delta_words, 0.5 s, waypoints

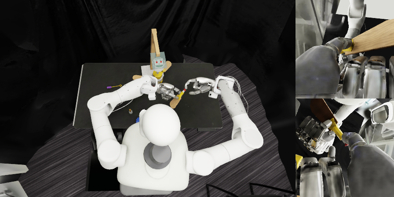R 252 886 378, -82 19 -55, 51 -21 -83, 30, tips -42 -81 200, -38 -117 199, -17 -80 100, 3 -81 93, 21 -87 83. L 198 908 341, 60 -22 -77, 69 63 36, 5, tips -29 96 191, -30 109 193, -13 80 100, 8 81 93, 26 87 83. Camera 1275, 1 94 35, 100 -1 0

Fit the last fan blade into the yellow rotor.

R tipaway 0 open 3i500501500 L right 6 up 5 near 2 tipnear 10 ccw 2 tipright 9 close 5t500500500r500500500
